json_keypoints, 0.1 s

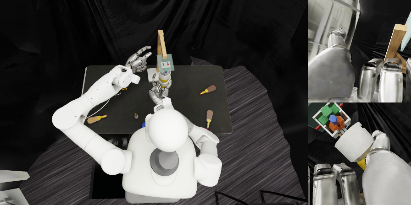R 513 25 347, 82 -28 50, -33 -95 0, 91, tips -55 -50 201, -53 -156 200, -17 -80 100, 3 -81 93, 21 -87 83. L 564 105 515, 29 -91 30, 81 7 -59, 92, tips -49 53 200, -50 162 198, -13 80 100, 8 81 93, 26 87 83. Camera 1 43 1275, 35 2 -94, 9 -100 1
{"right": {"points": [414.6, 59.1, 287.3, 530.9, 77.7, 347.4, 494.7, -27.2, 347.5], "thumb": [-55.2, -50.0, 201.2], "index": [-53.3, -156.0, 200.0], "middle": [-17.1, -79.9, 99.7], "ring": [3.0, -81.3, 93.4], "little": [21.4, -86.8, 82.8]}, "left": {"points": [529.0, 213.6, 479.6, 609.5, 108.5, 482.4, 519.2, 100.6, 547.9], "thumb": [-49.0, 53.1, 199.6], "index": [-50.3, 161.8, 198.0], "middle": [-12.5, 79.8, 100.3], "ring": [7.6, 81.1, 93.4], "little": [25.6, 87.0, 82.5]}}

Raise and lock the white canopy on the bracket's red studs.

{"right": {"points": [419.9, 56.9, 287.2, 536.6, 76.9, 347.3, 499.4, -30.8, 347.4], "index": [-53.2, -155.8, 200.1]}, "left": {"points": [529.0, 213.7, 479.7, 610.2, 108.7, 481.9, 518.5, 100.7, 548.5], "thumb": [-48.8, 53.6, 199.7], "index": [-50.2, 161.6, 198.1], "ring": [7.5, 81.2, 93.4]}}
